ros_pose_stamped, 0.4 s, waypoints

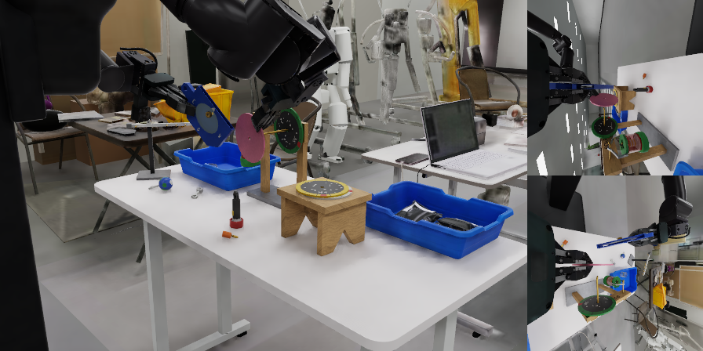R 403 -99 275, 12 75 -66, 99 -12 5, 4. L 329 70 303, 19 -92 -35, 98 19 4, 12. Camera -436 -1059 540, 64 71 -30, 75 -67 -1
right_pose: {position: {x: 0.4031, y: -0.0993, z: 0.2751}, orientation: {x: -0.673, y: -0.612, z: -0.324, w: 0.259}}
right_gripper: {position: 0.0044}
left_pose: {position: {x: 0.3288, y: 0.0700, z: 0.3025}, orientation: {x: 0.529, y: 0.627, z: -0.351, w: 0.451}}
left_gripper: {position: 0.0121}

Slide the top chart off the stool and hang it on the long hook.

right_pose: {position: {x: 0.4198, y: -0.0955, z: 0.2774}, orientation: {x: -0.673, y: -0.608, z: -0.320, w: 0.273}}
right_gripper: {position: 0.0000}
left_pose: {position: {x: 0.3280, y: 0.0696, z: 0.3026}, orientation: {x: 0.529, y: 0.627, z: -0.352, w: 0.451}}
left_gripper: {position: 0.0000}
